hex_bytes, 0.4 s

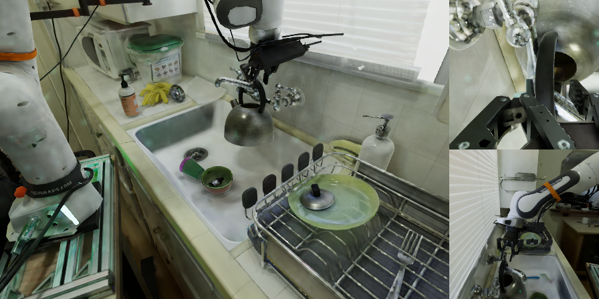R 100 316 821, -1 93 37, -91 14 -38, 44. Camera 682, -3 58 81, 100 5 0

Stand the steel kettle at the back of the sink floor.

7FE7FC8438087F07F27F5
